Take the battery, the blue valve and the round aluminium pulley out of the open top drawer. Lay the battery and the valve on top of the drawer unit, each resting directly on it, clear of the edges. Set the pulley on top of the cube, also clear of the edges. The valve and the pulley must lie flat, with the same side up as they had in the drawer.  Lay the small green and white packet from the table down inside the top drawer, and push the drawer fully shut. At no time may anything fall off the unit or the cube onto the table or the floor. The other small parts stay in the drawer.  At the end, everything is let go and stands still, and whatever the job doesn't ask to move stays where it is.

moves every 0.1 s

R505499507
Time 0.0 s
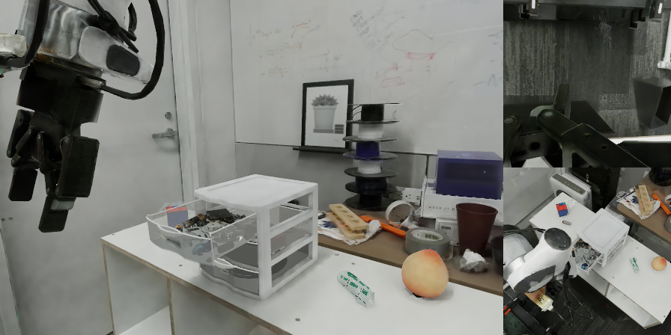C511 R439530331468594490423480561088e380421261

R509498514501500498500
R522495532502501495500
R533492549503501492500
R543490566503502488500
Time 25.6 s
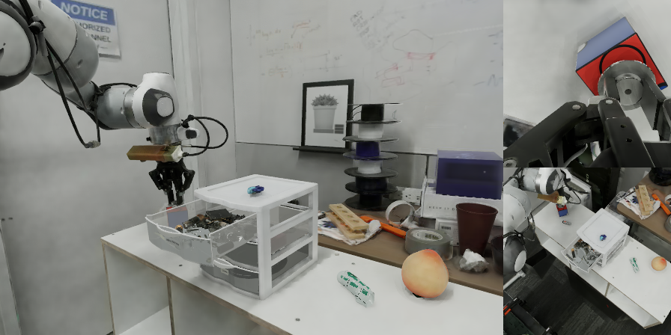C511 R444566467503600508404500529024e410479347

R501501502
hold
hold
R500499498
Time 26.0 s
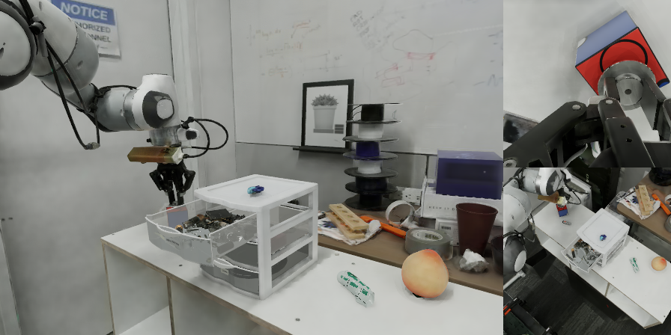C511 R445567468503599510404500529024e410479347

R500499497
R500499497
R500499497
R500499498
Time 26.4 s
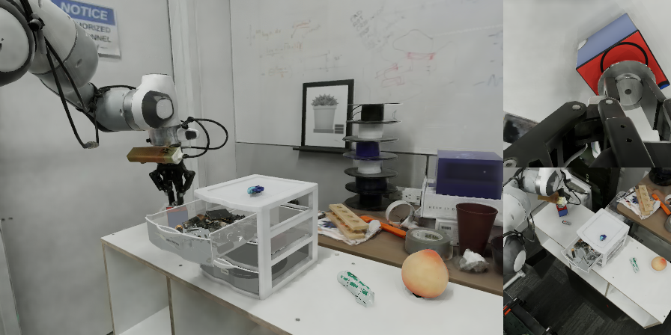C511 R444567467504599510404500529024e409478347

hold
hold
hold
hold
hold
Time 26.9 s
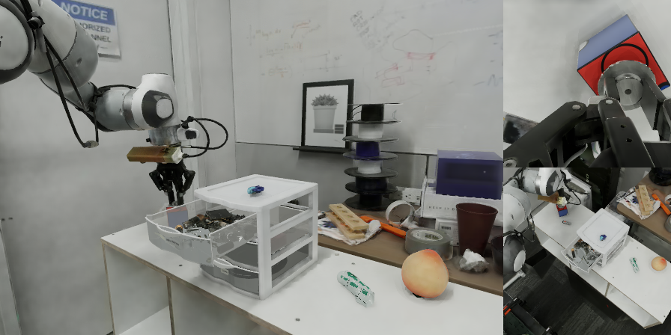C511 R445567467504599510404500529024e410477347

R500500501500500501516
R500500501500500501516
R500500501500500501516
R499500501500500501509
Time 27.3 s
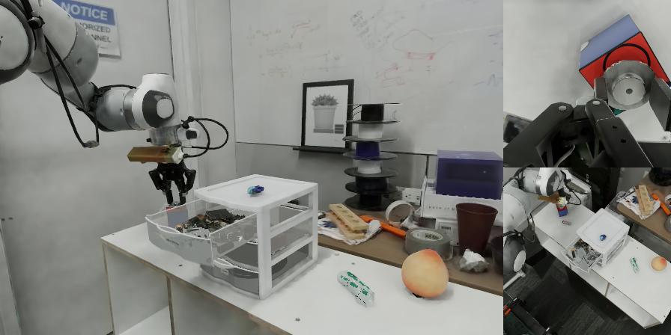C511 R445567467504599510404500530039e410477347

R498500502
R498500502
R498500502
hold
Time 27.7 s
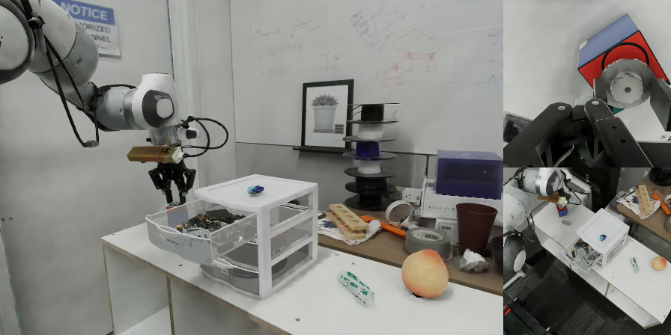C511 R445566467503599510404500529040e410477347

hold
hold
hold
R500502500
hold
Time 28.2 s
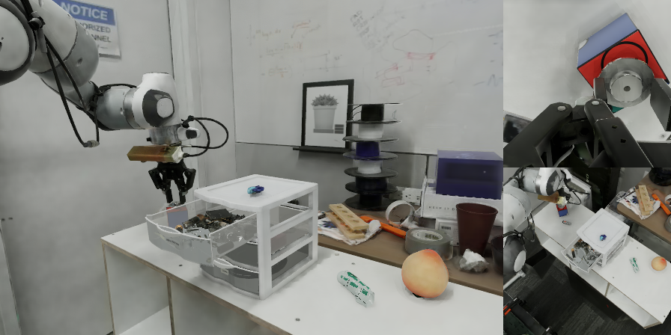C511 R445566467503599510404500530040e410477347

hold
hold
hold
hold
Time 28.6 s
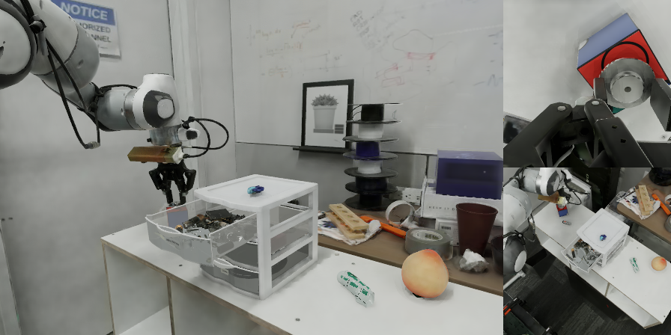C511 R445567467503599510404500530039e410478347

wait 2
R499492499
R499484499
R501471491500498500500
R502461482
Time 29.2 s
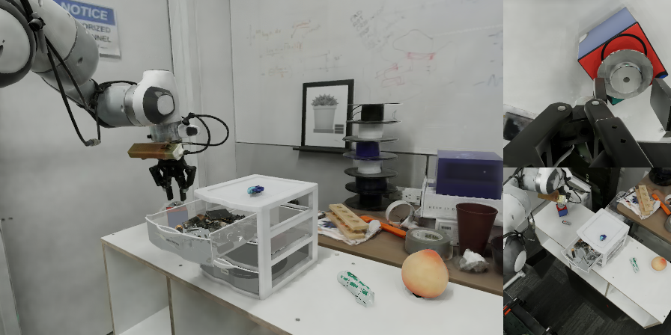C511 R445563468503599511404500530039e410476346

R506451461498494501484
R509446440497491502484
R511445421495488503488
R512445408495485504500
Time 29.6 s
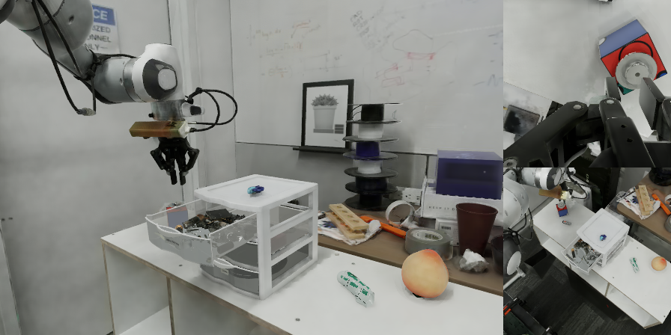C511 R450548458501599510402499522024e412462338

R512451400494483504500
R511457395495482504500
R512467393495481503500
R513474392495481503500
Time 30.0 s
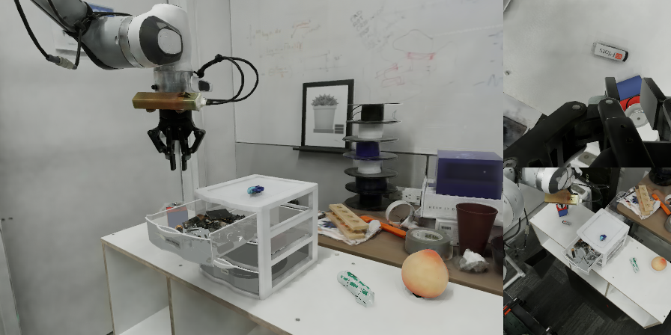C511 R456535433496600505400495505024e412443322

R515483392495481503500
R517489394496482503500
R518496397497483503500
R519500399498485503500
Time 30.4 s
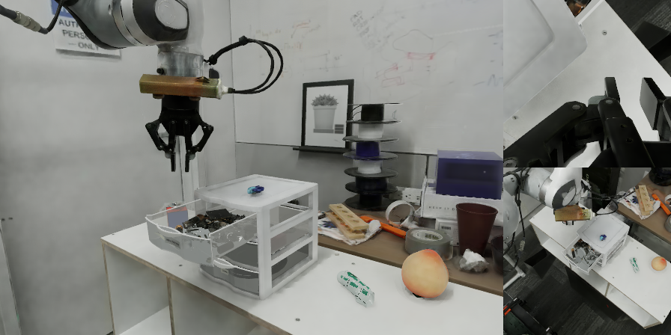C511 R464531406491600499401491487024e410432307

R515506411499488502500
R511511423499491501500
R503522445500494500500
R497531464502497499500
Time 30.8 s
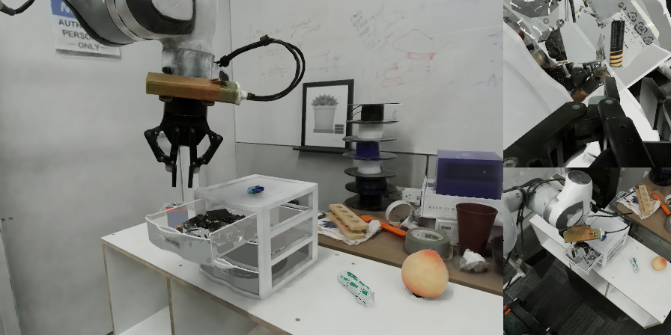C511 R468535386488599495403488479024e408428299

R493538481503498499500
R492542490503499498500
R494537494503499498500
R496532498503499498500
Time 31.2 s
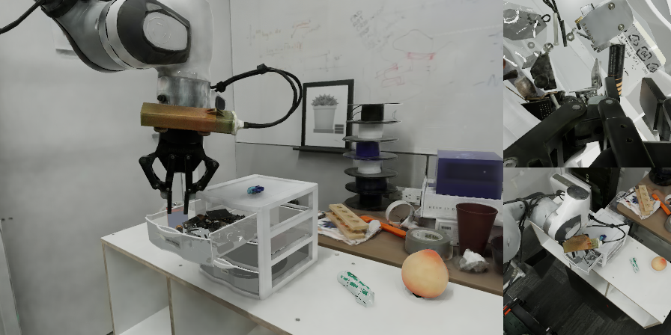C511 R466546382488599495403487478024e409428299

R497520499503499498500
R499511500503500498500
R499504500503500498500
R500502499503500498500
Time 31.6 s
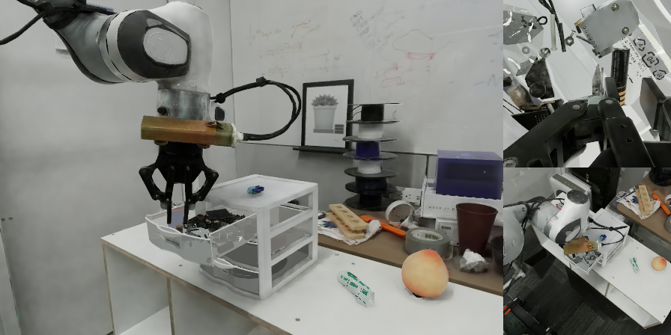C511 R466549382488599495403487478024e410429300

R499502499503500498500
R499502499503500498500
R499501498
R498500497
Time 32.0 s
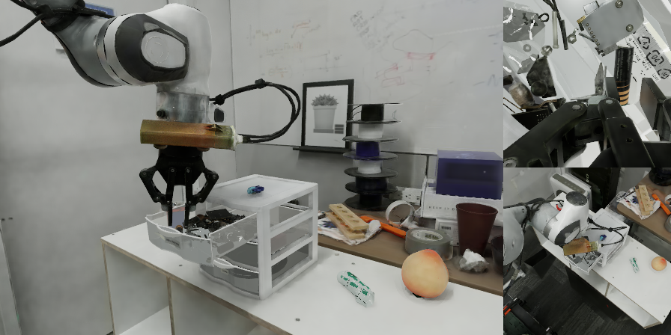C511 R466550383489599497403489478024e409429300

R499498496
R499497497
R500497498
R500498499
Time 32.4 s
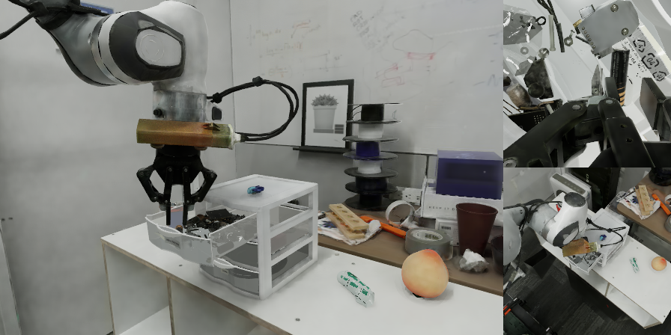C511 R466550382490599498403490478024e408428299

hold
hold
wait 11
R502505501
R503509501
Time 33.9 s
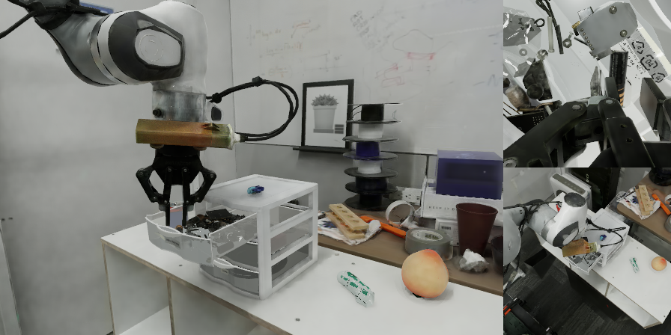C511 R466550382490599498403489478024e408428299

R503513501
R503515502
R502511502
R502506502
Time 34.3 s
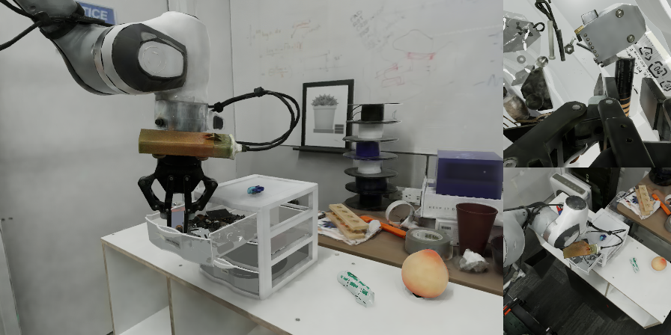C511 R466554382489599497403489478024e410429301

R502502502
R502499502
R502499502
R502499502
hold
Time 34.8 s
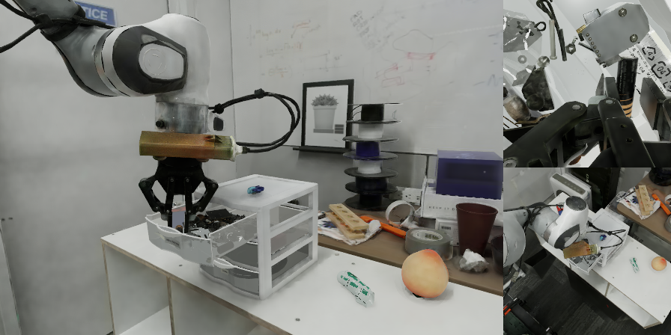C511 R466554382489599498403489478024e410429301

hold
R500499500500500500476
R500499500500500500476
R500499500500500500479
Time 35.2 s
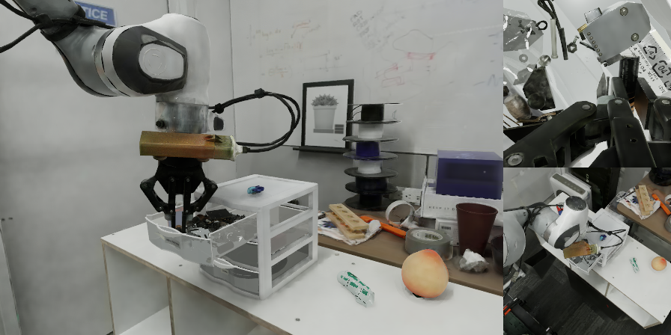C511 R466554382490599498403489478013e410429301

R500499500500500500486
R500499500500500500486
R500499500500500500486
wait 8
R501493499
R502486498
R503469497
R504455495
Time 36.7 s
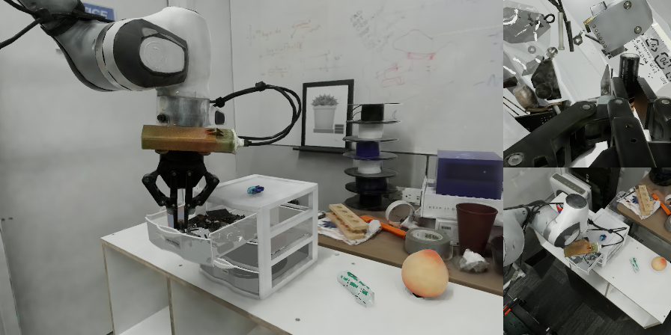C511 R467550383490600499403490478013e409428300

R504443494
R505437495
R511449504
R518463514
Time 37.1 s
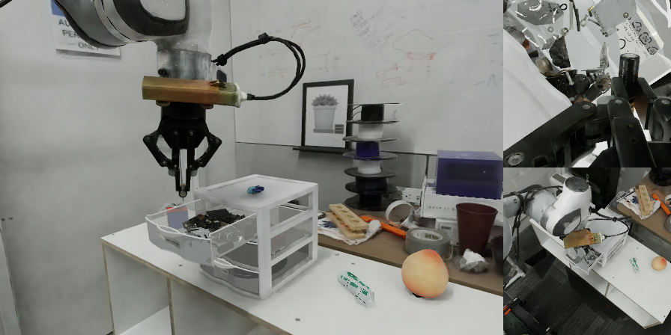C511 R470533384491600500403491478013e406426296

R531483530
R543498544497500502490
R552509555497500502490
R558514561496500502490
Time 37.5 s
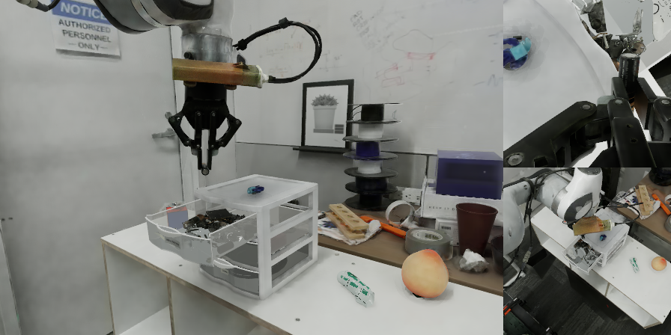C511 R480528396491600501403491478013e413431303

R553521554496500501490
R548524546496499501490
R534526530496499500490
R523525518496499500490
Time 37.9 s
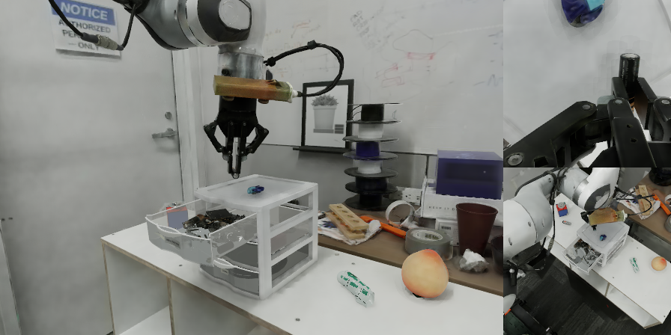C511 R491534408489599501403490478013e424444315

R514521507496500500490
R509517501496500499490
R506510498496500499490
R505506496496500499490
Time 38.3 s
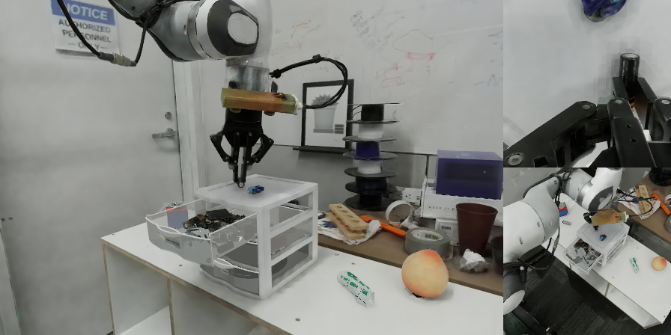C511 R493538410489599501403489478013e426448318

R505504496496500499490
R505503496496500499490
R505504496496500499490
R504505496496500499490
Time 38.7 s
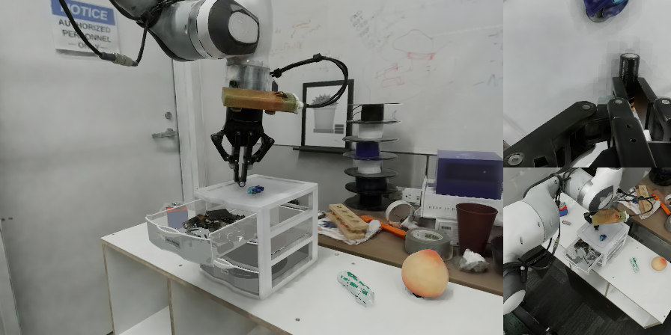C511 R493538410489599500403489477013e426448318

R504505497497500499520
R502504498498501499520
R501501499499501499520
R500499499499501500512
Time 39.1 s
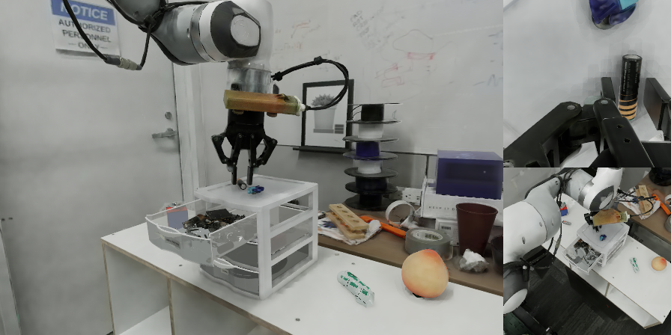C511 R494539409490599498403489477032e427449319

hold
hold
hold
hold
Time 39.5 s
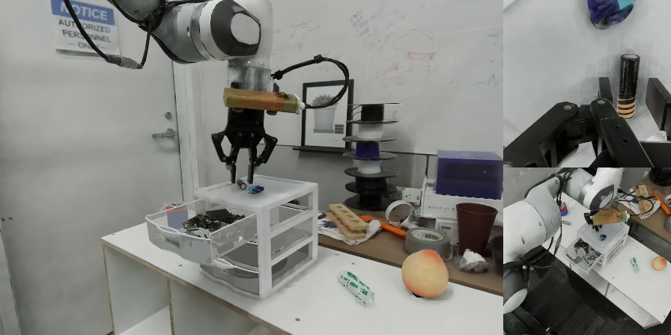C511 R494539409489599497403489478033e427449319

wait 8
R500492500
R500484500
R507478497
R514473493
R533478483501499498517
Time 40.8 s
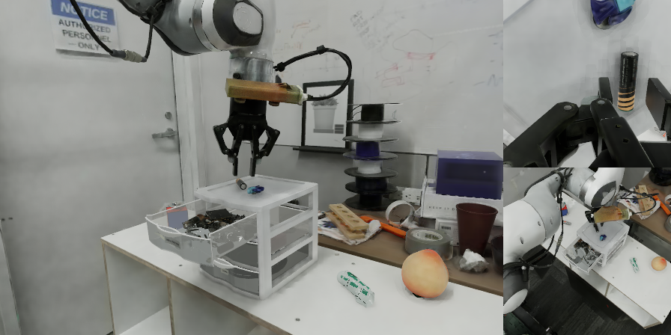C511 R497534409490599497403489478034e428449319

R550485475501497498517
R567492466502495498514
R578496462502494498505
R584501461502493497500
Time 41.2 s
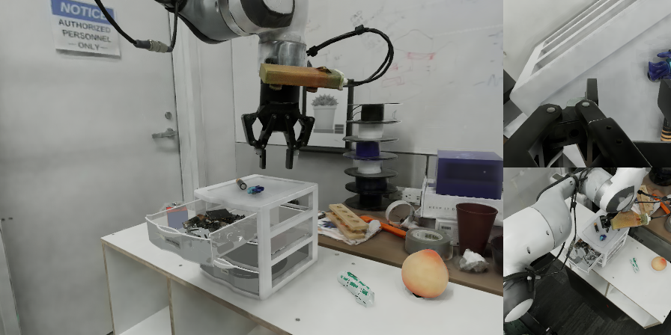C511 R515530397493600497403493477050e433452316

R586505463502492497500
R578518470502493498500
R571531475502494498500
R554552485502495499500
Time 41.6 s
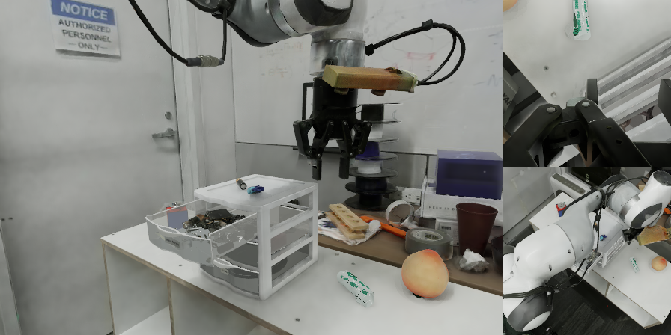C511 R537535384496600497404495473050e443462315

R540567492502496499500
R524577500502496499500
R515580506502497498500
R509573507503497498500
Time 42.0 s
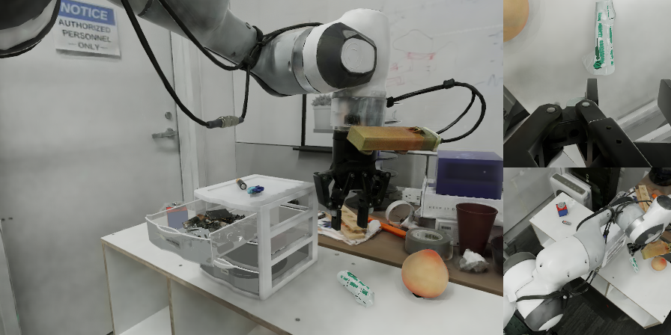C511 R543558382495600497404494472050e448474316

R506566506503497498500
R505548504503497498500
R504533504502498498500
R504516503502498498500
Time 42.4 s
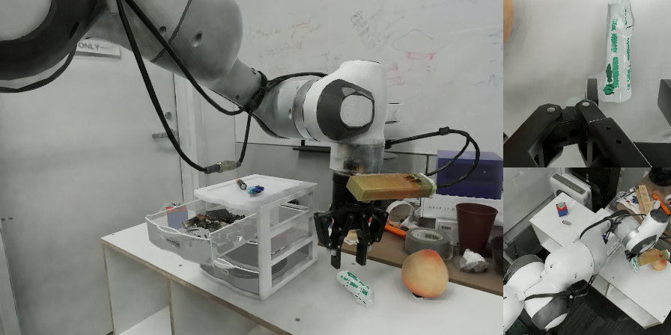C511 R543574383495600497404494471050e450481317

R505505503503498498500
R506500503503498498500
R506499502503498498500
R505499502502498498500
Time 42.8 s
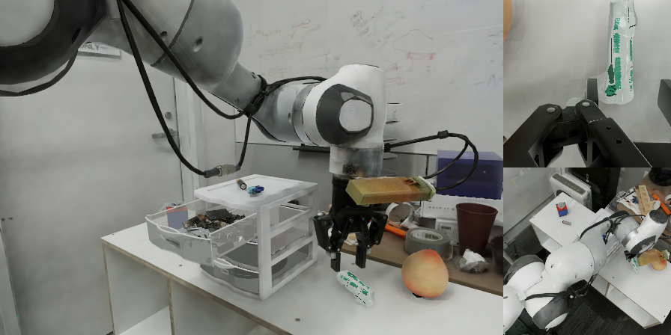C511 R543575383495600497405495471050e450481318

R505499502502498498500
R503500501
hold
hold
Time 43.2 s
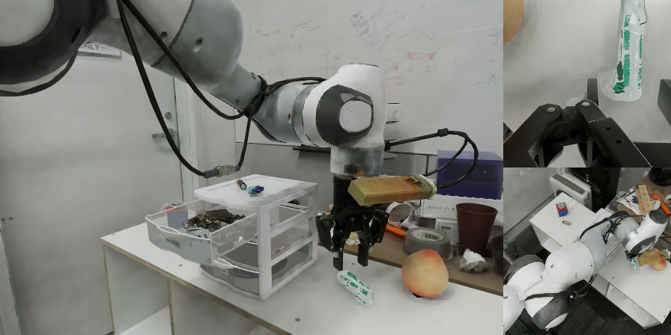C511 R544575384497600498405497469050e450481318

R499500498
R499499498
R499498499
R498497499
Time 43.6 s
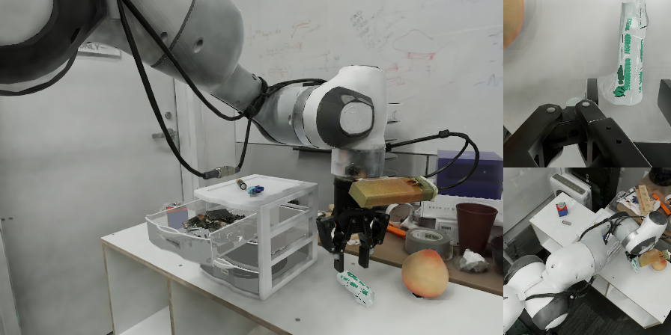C511 R544576383497600498405497469050e450481317

R498498500
R498498500
hold
hold
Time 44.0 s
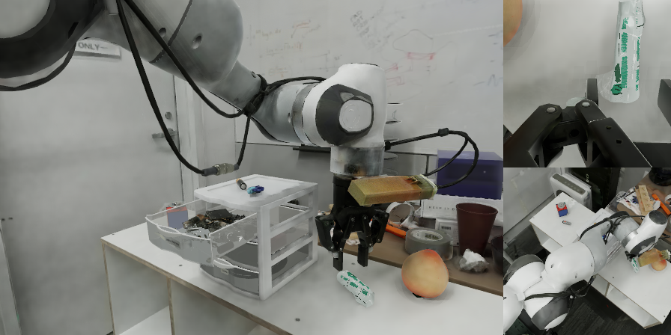C511 R544575383497600498405497469050e450480317

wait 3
R500506500
R499512501
R498518501
R499522501
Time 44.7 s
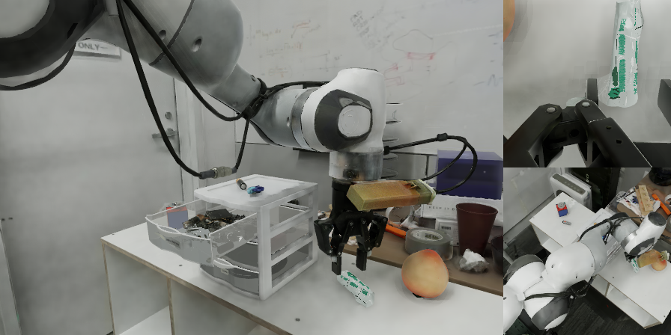C511 R543577383496600498405496469050e450480317

R500522501
R502522502
R503518502
R504514503
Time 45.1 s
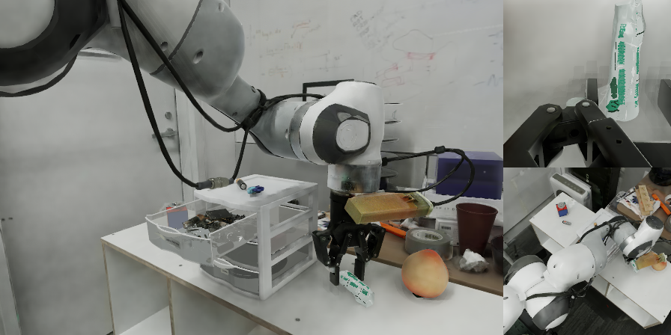C511 R542582383496600498405496469050e450481317

R504511503
R504509503
R504509503
R504510503
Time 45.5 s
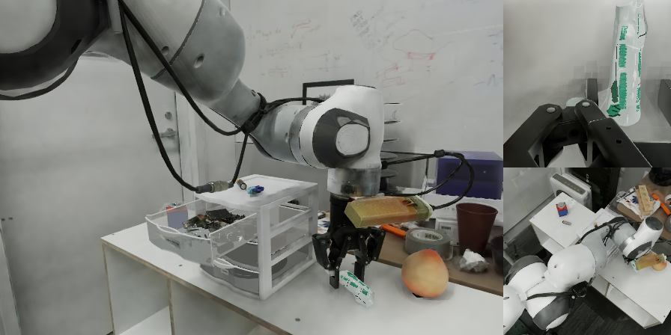C511 R542583383496600498405496469050e450482318

R504509503
R504508503
R504507503501501500460
R504506503501501500460
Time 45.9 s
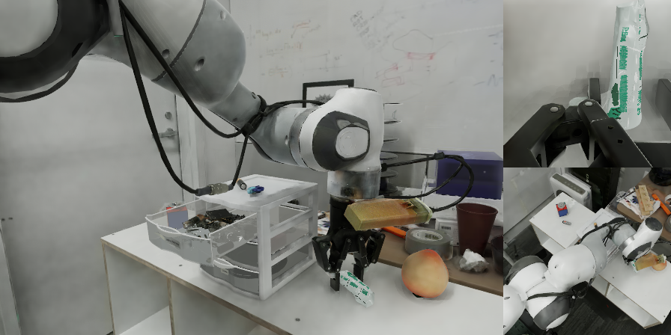C511 R542584383496600498405496469042e450483318

R504505503501501500460
R502506503500501500462
R500506502500500501471
R499506502500500501477
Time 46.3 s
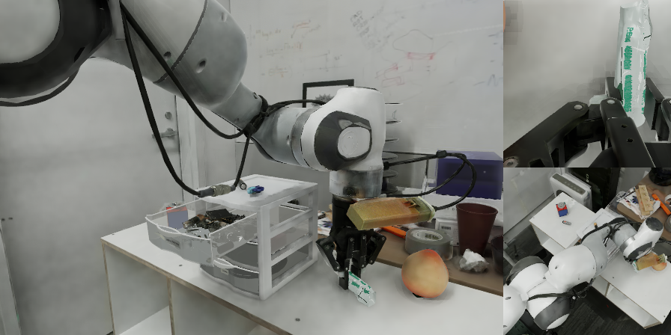C511 R544584383497600499405497469022e451483318

R498506501500500501478
R498506500499500501478
R498506500
R498506500
R498506500
R497506500
R497506500
R497506500
R497506500
R497506499
R497506499
R497506499
R497506499
R497506499
R498499499
R499492498
R500473494
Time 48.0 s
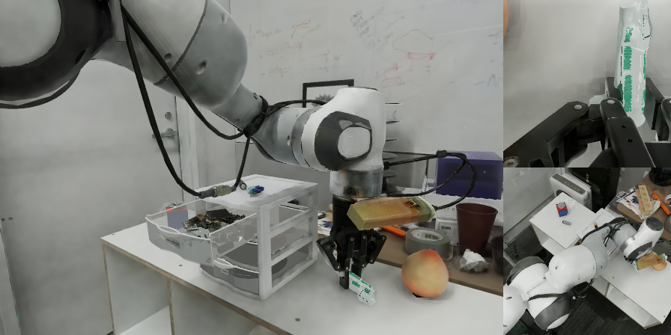C511 R544584384498600500405498469022e451483317

R500454490
R489439476499498501490
R477429463499496501490
R459429448499492501490
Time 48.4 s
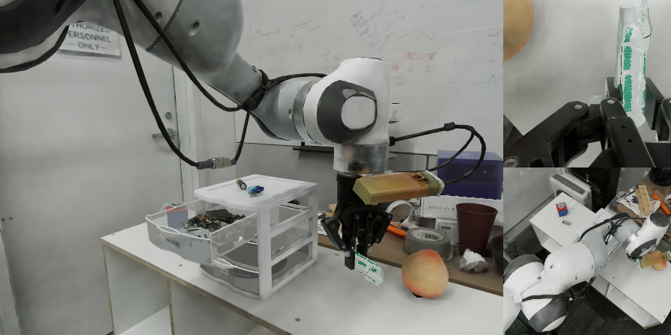C511 R545570380499600500405499468022e448473314

R445432438500489500490
R435436432501486499490
R423445425500485500490
R410460422498484501490
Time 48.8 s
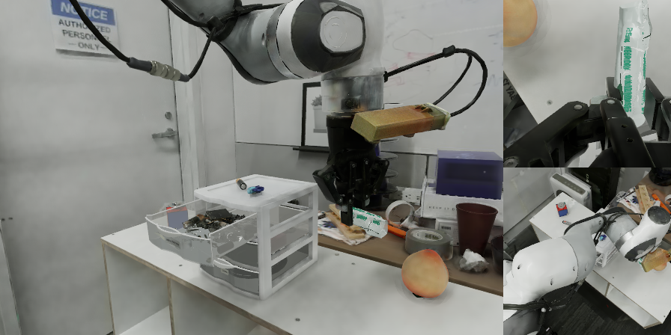C511 R539545369506600505410507456022e437448304

R402473423498483502490
R398483443498483501490
R400483464500484499490
R405483495502484497490
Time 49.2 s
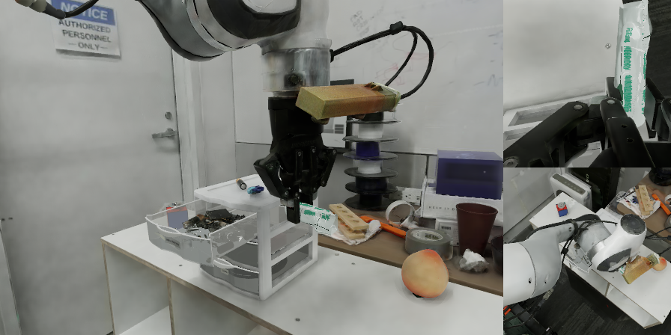C511 R514540358503600504419505442022e420431293

R408485516503483495490
R412490529504484495490
R415494535504485495490
R423496534503487496490
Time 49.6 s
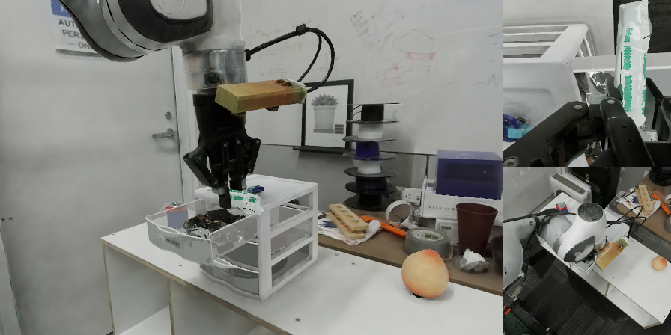C511 R489538371506600508431510428022e406425290

R429496532503490496490
R445505526502494497490
R458513521502498498490
R478524512
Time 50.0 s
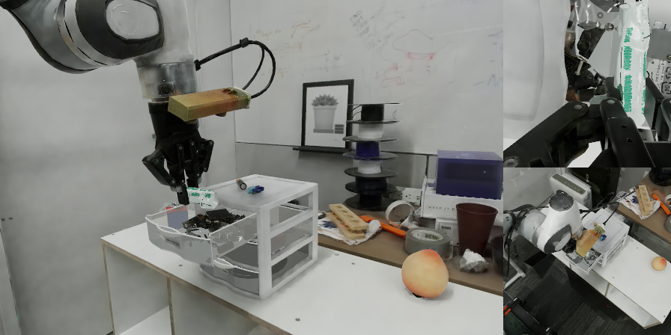C511 R471540383507599511439513422022e402424291

R492532506
R501532502
R504528501
R504521500
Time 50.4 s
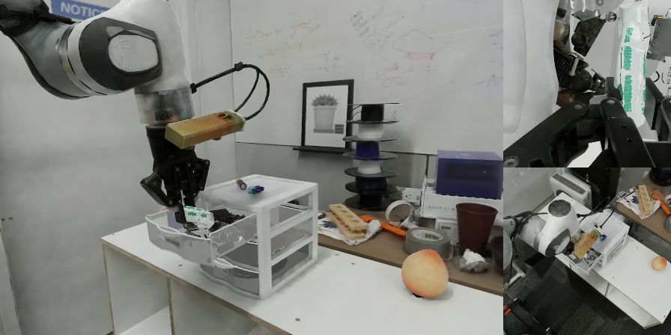C511 R470550385507599511439513422022e405425294

R504514499
R504507498
R504501497
R504499497
